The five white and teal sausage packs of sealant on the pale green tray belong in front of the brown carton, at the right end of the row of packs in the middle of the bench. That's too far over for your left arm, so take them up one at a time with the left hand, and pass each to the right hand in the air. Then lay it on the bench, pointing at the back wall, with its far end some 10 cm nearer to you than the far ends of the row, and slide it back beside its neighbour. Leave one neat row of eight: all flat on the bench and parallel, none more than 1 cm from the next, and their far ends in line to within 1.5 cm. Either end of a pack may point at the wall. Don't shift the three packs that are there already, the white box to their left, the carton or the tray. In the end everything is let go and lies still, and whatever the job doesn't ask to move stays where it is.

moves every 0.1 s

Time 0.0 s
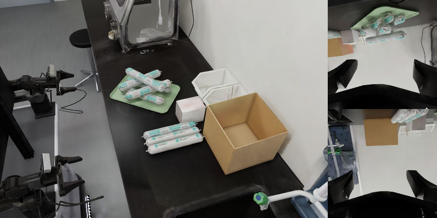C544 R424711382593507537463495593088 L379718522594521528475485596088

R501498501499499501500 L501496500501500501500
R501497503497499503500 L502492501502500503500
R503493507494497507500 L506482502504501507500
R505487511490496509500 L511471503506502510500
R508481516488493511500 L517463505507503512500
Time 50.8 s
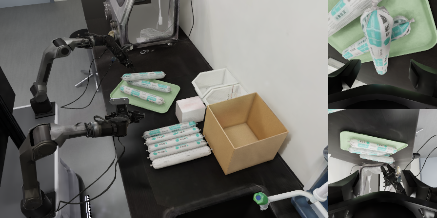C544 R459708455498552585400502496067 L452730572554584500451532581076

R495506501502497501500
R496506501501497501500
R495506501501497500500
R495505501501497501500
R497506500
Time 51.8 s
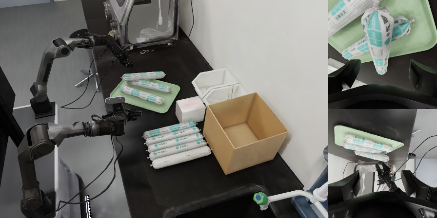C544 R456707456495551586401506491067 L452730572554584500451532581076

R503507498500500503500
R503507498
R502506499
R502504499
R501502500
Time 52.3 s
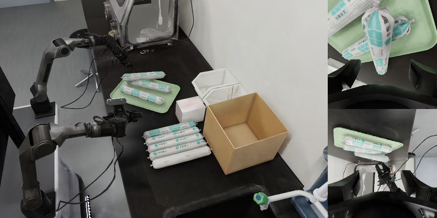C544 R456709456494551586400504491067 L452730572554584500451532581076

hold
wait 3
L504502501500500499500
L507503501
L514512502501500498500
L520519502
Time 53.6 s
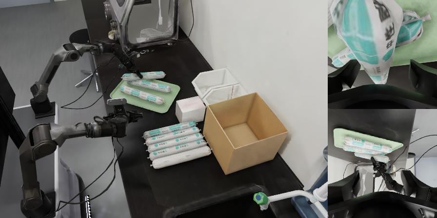C544 R456709456494551586400503491067 L461745573554584499451532581076

L512510497
L508504498
L506500498
L505497499501500499460
L505495499501500499460
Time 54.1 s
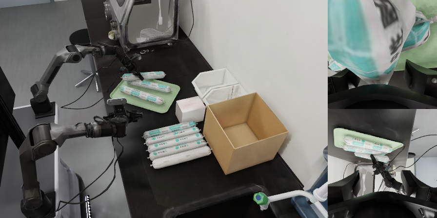C544 R456709456494551586400503491067 L463748572554584499451532581052

L504495498501501499466
L501498499501501500484
L500496498501501500487
L500495498500500500488
L498490497500501500489
L497484496500501500489
L492471495
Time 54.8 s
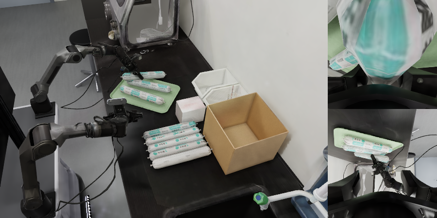C544 R456709456494551586400503491067 L463748572554584499451532581039

L488458493
L486447490502503499490
L488438490505505496490
L496436489509509493490
L502437487513513490490
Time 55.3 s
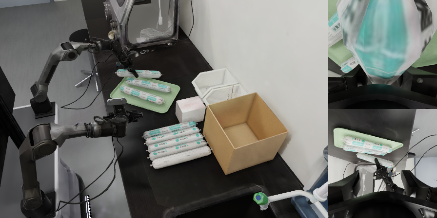C544 R456709456494551586400503491067 L456738567548588494454530584039

L507444481516517489490
L509451475517520489490
L510455473517522489490
L511456474517522489490
L511455475517522488490
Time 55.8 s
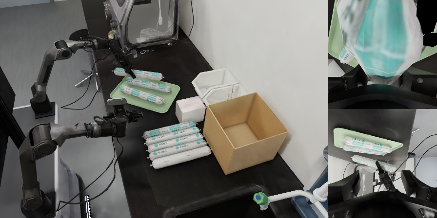C544 R456709456494551586400503491067 L456731555548587492482519597039

L511455475517521487490
L510456475517521487490
L510457475517521487490
L510458475517521487490
L509459475516520486490
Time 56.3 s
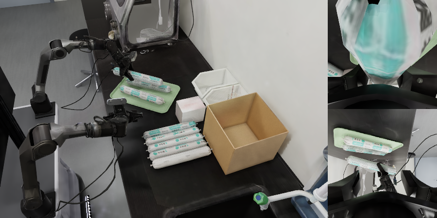C544 R456709456494551586400503491067 L456726544550586489515504599039

L509460474516520486490
L509461474516520486490
L509461474516520486490
L509462474515520486490
L508463474515520486490
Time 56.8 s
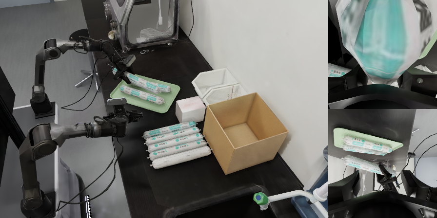C544 R456709456494551586400503491067 L456721532551585487545487588039

L508464474515520486490
L508465474515520485490
L508466474514519485490
L508467474514519485490
L508468473514519485490
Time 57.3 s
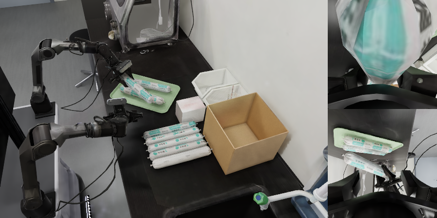C544 R456709456494551586400503491067 L454718520552584484568470567039

L507468473513519485490
L507469473513519485490
L507470473513519484490
L507471473512518484490
L507471473512518484490
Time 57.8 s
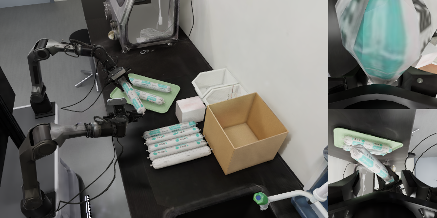C544 R456709456494551586400503491067 L453716508553583481582456536039

L507472473512518484490
L506472473512518484490
L506473473511518484490
L506473474510517484490
L507474477509514485490
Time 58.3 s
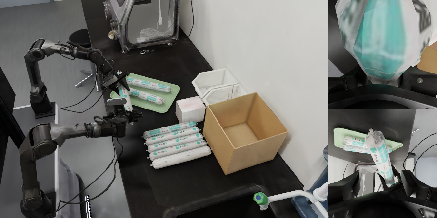C544 R456709456494551586400503491067 L450715497553581477584446503039

L508474481507511486490
L508474484504508487490
L508475488503506487490
L509476490503505488490
L510476490502504488490
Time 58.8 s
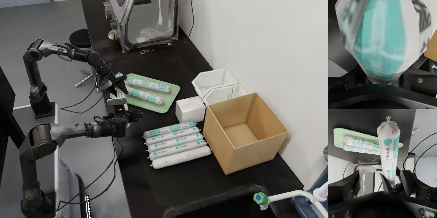C544 R456709456494551586400503491067 L449715492553581475580442485039

L510475491501503489490
L509475492501502489490
L509475492500502489490
L510475494499501490490
L511476497499499490490
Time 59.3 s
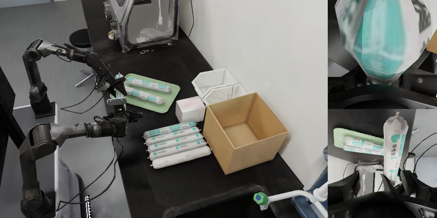C544 R456709456494551586400503491067 L449715489553580474578441478039

L511476498498498491490
L511476498497498491490
L511476498497498491490
L511476498498497491490
L510479499498497492490
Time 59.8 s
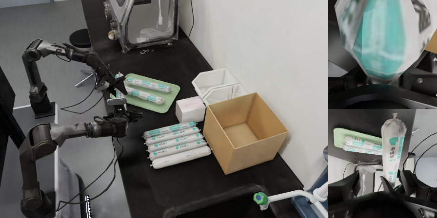C544 R456709456494551586400503491067 L450712489556578474576438478039

L508483499498498494490
L505490500498499497490
L503496500
hold
hold
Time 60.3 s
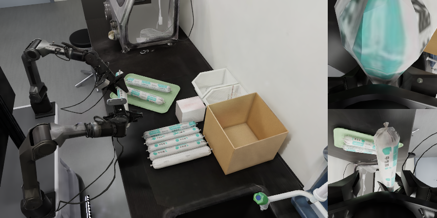C544 R456709456494551586400503491067 L451709488560576473573435480039

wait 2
R499499501502500499500
R498498503504500498500
R496498510507500495500
R494498515509500493500
R495499524509501493500
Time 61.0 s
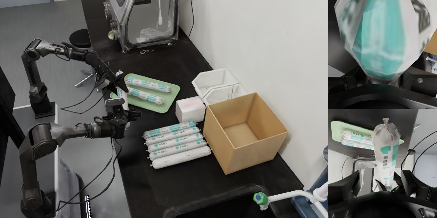C544 R455709460495545589401509490067 L451709488560575473573435480039

R496499531508501493500
R497504536505501496500
R497511538
R498511534
R498508529500500499500
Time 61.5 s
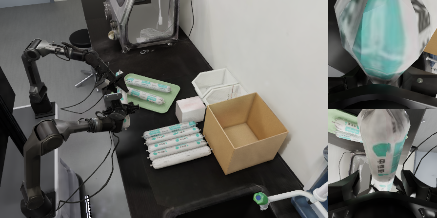C544 R452713474496541591401513490067 L451709488560575473573435480039

R499504521
R499502514501500500500
R500500507
R501498503
R501496501501500499460
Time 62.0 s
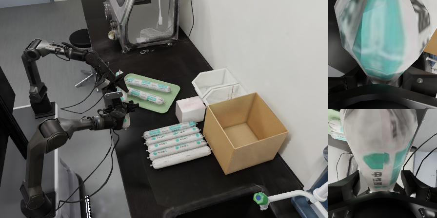C544 R451715479495541591401512489060 L451709488560575473573435480039

R501495501501500499460
R501495501500500498474
R500494500501500499486
R500494500501500499487
R500495500500500499487
R500495500
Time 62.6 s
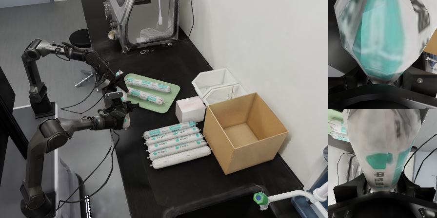C544 R451715479495541591401512490040 L451709488560576473573435480039

R499495500
R499494501 L498502500500500500537
R499494501501500499490 L498504500501500501537
R500492501 L491503501501500503525
R500488501503500499490 L484506503502501506506
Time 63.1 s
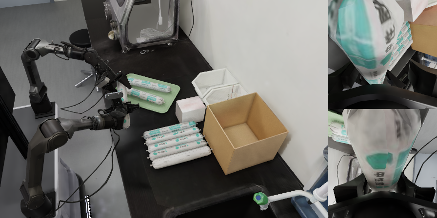C544 R451717479496543590401512490039 L452705488563573473571432482075

R502489499502501499490 L476500507502502507500
R504491497501503500490 L469493510502502507500
R510494488498507502490 L471493515501499507500
R516496481495511504490 L476498517500497509500
R523494473494515505490 L486512517499495511500
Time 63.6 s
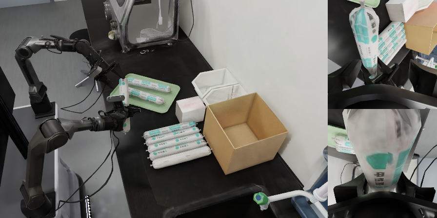C544 R453722475499550587400507495039 L446693492565571473571430486075

R529490467493518505490 L493523517498494513500
R523483476497514502490 L495528513500496512500
R524483474497515501490 L497532513499496513500
R525486471496517501490 L498537514498495514500
R522485477497515500490 L498537512499496514500
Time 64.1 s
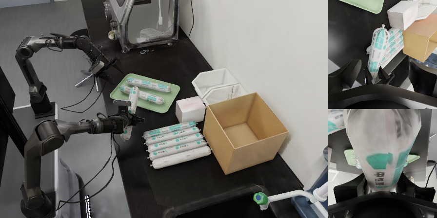C544 R461725464510561579401498514039 L446692497565572475573432496075

R526486473497517499490 L498538512498495514500
R530487469496519499490 L498538512498495515500
R527485474497516498490 L497538511498496514500
R531486470497518497490 L497538512498495514500
R534486466497521496490 L498539513498495515500
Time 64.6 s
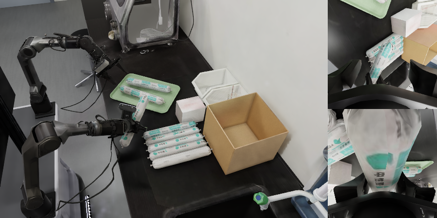C544 R466728453518569570405493531039 L448694501564573477576436507075

R531485471498518495490 L497537511498496514500
R535485468498520493490 L496538512498496514500
R537485465498521492490 L496539513498495515500
R535484469498519492490 L496537511498496514500
R538484465498520491490 L496538512497495514500
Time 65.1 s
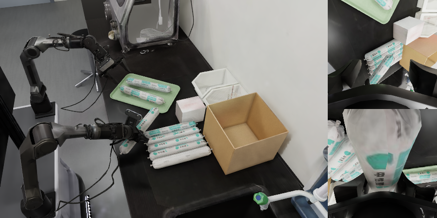C544 R472732442528575560414492551039 L450697505562575478578440517075

R540484462498522490490 L496538513497495514500
R537482466499519489490 L495537511498496514500
R540482464500520488490 L494538511497496514500
R542481461499521486490 L494538512497495515500
R540480465499519485490 L494537511497496514500
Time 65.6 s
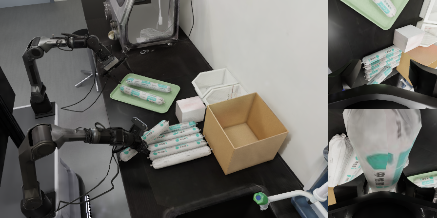C544 R478735429538579549428492569039 L452700509561577480579445528075

R542479461500520484490 L494537511497495514500
R544479459500521483490 L493538512497495514500
R542477462500519483490 L493537510497496514500
R544476460500519482490 L492538511497496514500
R545476458500519480490 L492538512497496514500
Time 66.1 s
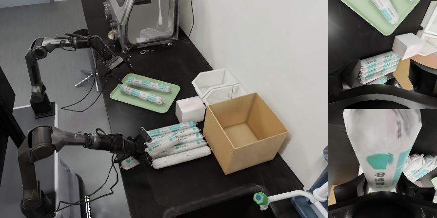C544 R484739416548580537447493584039 L454703514559578481578450538075

R544476461500517480490 L492537511497496514500
R544480460500517480490 L492538511496495514500
R545485460500516480490 L492540512496494515500
R540483470499512481490 L491537510497496514500
R536493477498508483490 L491538510496496514492
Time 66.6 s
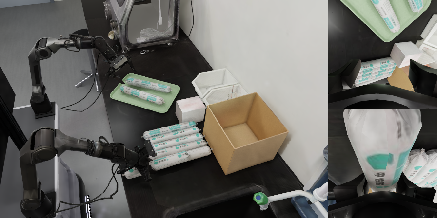C544 R490744403556579526466494594039 L455706518557580482576456548074

R534500484497505485490 L491539512496495514492
R532508491496503487490 L491541514495493515500
R529513495496501489490 L491542515494493515500
R528509497496500488490 L490542515494493515500
R528503499496498486490 L490542514494493515500
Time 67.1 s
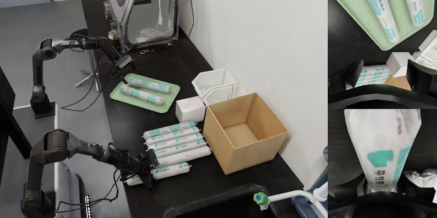C544 R492757401553582521471495595039 L457712525555582484571464560068

R526499499496498486490 L489542513494492515500
R521501498496498488490 L489541513493492515500
R519500498496498490490 L489541513493493515500
R519499498496498490490 L488541513494493515500
R524497500497498490490 L487542512493493515500
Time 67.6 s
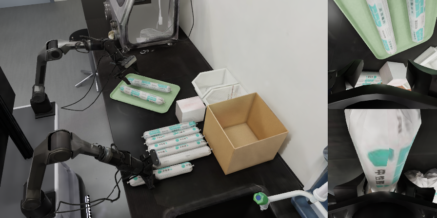C544 R494758402556580521471496595039 L459719531552584485563474573068

R528496502497498490490 L487541512493493515500
R536496505497498490490 L486541512493493515500
R541495507497498491490 L486541512493493515500
R546495509497498491490 L485541511493493515500
R545495510497497491490 L485539509493494514500
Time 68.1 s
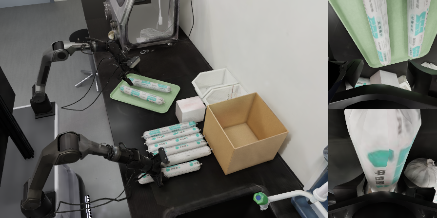C544 R505758405557580520471496596040 L461726538549586486553484583068

R536495507497497491490 L483534505495496513500
R532495507497497491490 L483532504495497513500
R531495506497497491490 L483531503495498512500
R530495506498497491490 L483531503496499512500
R527495505498497491490 L482530501496499512500
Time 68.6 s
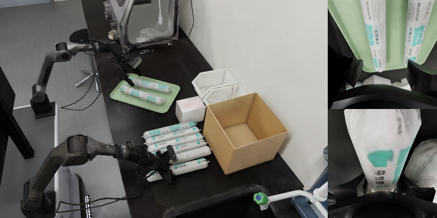C544 R513758408557580520471497596040 L461731542547587486546489588068

R523495503497497491490 L482527498496500511500
R500500500500500500490 L500500500500500500500
R500500500 L500500500500500500500
L496505499
L489513496499502506500
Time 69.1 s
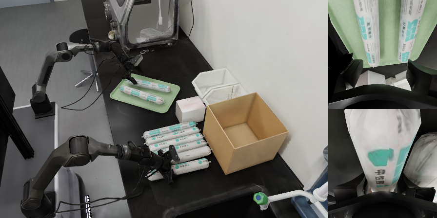C544 R514758408555581521473494596040 L465728544552585488542487590068

R501500498498499498490 L487516495499503507500
R501501498498498497490 L486516495499503507500
R501501498498498497490 L486516495499503507500
R502500498498499497490 L486516495499503508500
R502500498 L487515495499502507500
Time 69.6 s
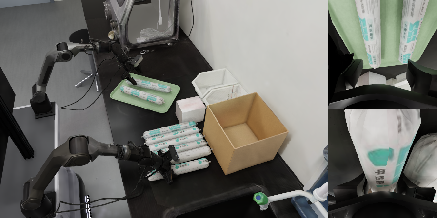C544 R513758408556580521472495596040 L464729543550585487543488590068

R501500499 L490512496499502506500
L493508498500502504500
L496504499
L498503499
L499502500
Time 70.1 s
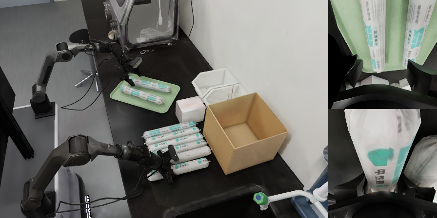C544 R513758408557580520471496596040 L462731542547587486544490589068

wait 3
R502499500 L500501500
R502499499499499500490 L499502500
R503498499498498499490 L498504500499500501500
R505496499497498498490 L497506500499499502500
R506495498497498498490 L497507501498499503500
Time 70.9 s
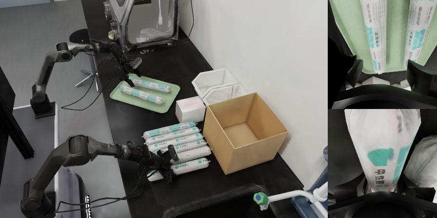C544 R513758408557580520471497596040 L461732542546588485545491589068

R507493497496497497490 L495509501498499504500
R509492498497497497490 L495511502498499504500
R512492499497497497490 L496509503498498503500
R517491500497497497490 L495509503498498503500
R520491501498497497490 L495509502498498504500
